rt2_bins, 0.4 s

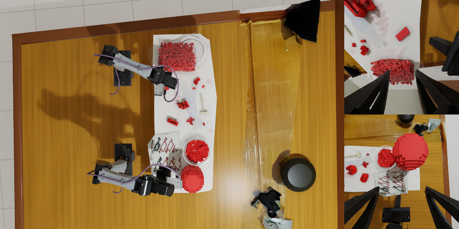R 281 -322 293, 46 -1 -89, -2 -100 0, 90. L 241 200 151, 9 10 -99, -99 13 -7, 51. Camera 351 1 1996, -4 0 -100, 100 -1 -4

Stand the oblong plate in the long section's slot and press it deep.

0 128 128 128 128 128 128 0 125 115 110 144 122 75 114
